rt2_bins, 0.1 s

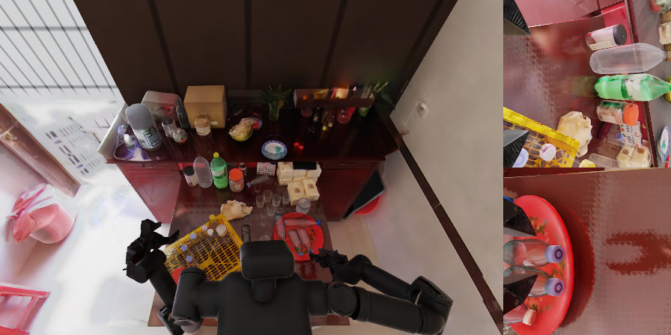R 288 -314 108, 52 15 -84, -28 96 0, 46. L 375 446 253, 75 -31 -59, -39 -92 -1, 103. Camera -125 36 1368, 62 0 -78, 0 -100 0

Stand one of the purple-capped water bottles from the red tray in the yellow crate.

0 129 128 125 128 128 128 145 128 128 128 128 128 128 0
